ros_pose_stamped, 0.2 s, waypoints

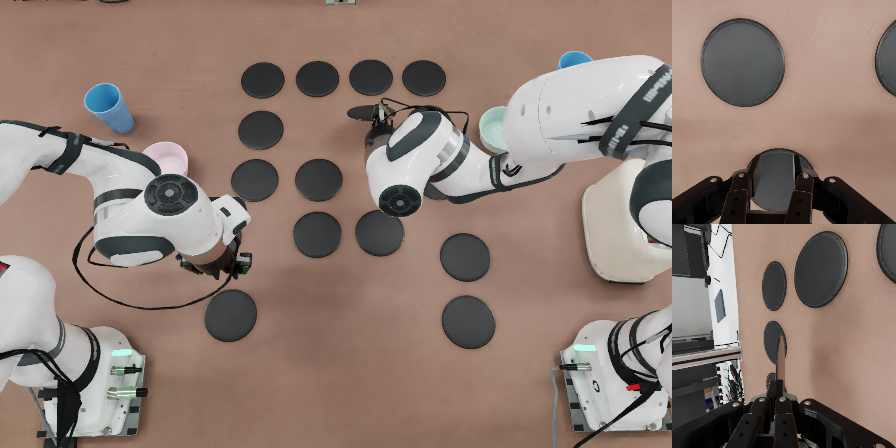R 506 -66 123, 81 3 -58, -58 0 -81, 4. L 170 257 77, -5 0 -100, -2 -100 0, 36. Camera -90 17 1032, 36 1 -93, -1 -100 -2
right_pose: {position: {x: 0.5056, y: -0.0655, z: 0.1229}, orientation: {x: -0.634, y: 0.624, z: -0.312, w: 0.334}}
right_gripper: {position: 0.0041}
left_pose: {position: {x: 0.1705, y: 0.2570, z: 0.0774}, orientation: {x: 1.000, y: -0.010, z: -0.025, w: 0.001}}
left_gripper: {position: 0.0361}

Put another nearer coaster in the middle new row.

right_pose: {position: {x: 0.5312, y: -0.0679, z: 0.1105}, orientation: {x: -0.636, y: 0.618, z: -0.318, w: 0.335}}
right_gripper: {position: 0.0000}
left_pose: {position: {x: 0.1712, y: 0.2575, z: 0.0769}, orientation: {x: 1.000, y: -0.010, z: -0.024, w: 0.001}}
left_gripper: {position: 0.0360}
